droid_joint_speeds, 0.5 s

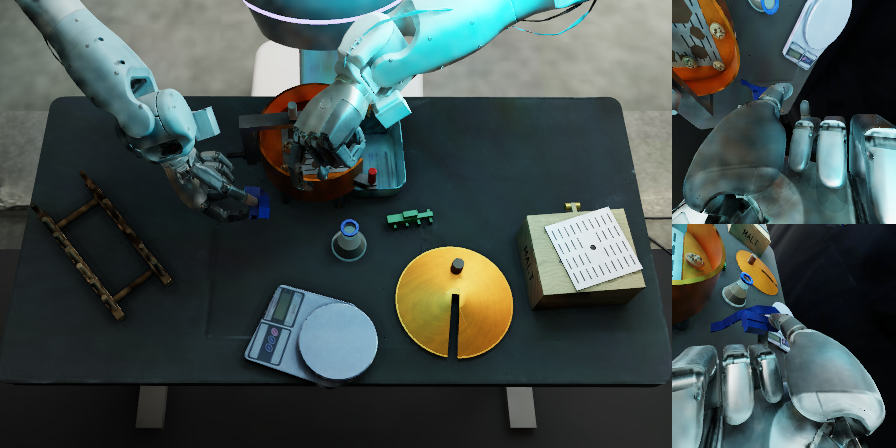R joints 81 -63 -7 103 18 -26 -35, 446 -126 147, 23 94 -24, 2 24 97, 12, tips -42 -86 196, -41 -106 196, -24 -78 97, -3 -79 92, 16 -86 82. L joints 110 -37 -24 116 -107 8 -35, 458 -13 257, 48 -6 -88, 73 -53 43, 25, tips -44 81 194, -43 114 194, -24 80 99, -4 81 93, 15 86 83. Camera 988 7 1223, -43 1 -91, 2 100 0

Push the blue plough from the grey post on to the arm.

[-0.07, 0.33, 0.28, -0.20, 1.46, -0.72, 0.19, 1.00, 0.000, 0.000, 0.000, 0.000, 0.000, 0.000, 0.000, 0.000, 0.000, 0.000, 0.000, 0.000, 0.000, 0.000, 0.000, -0.10, -0.03, 0.11, 0.00, -0.06, 0.08, 0.03, 0.71, 0.000, 0.000, 0.000, 0.000, 0.000, 0.000, 0.000, 0.000, 0.000, 0.000, 0.000, 0.000, 0.000, 0.000, 0.000]
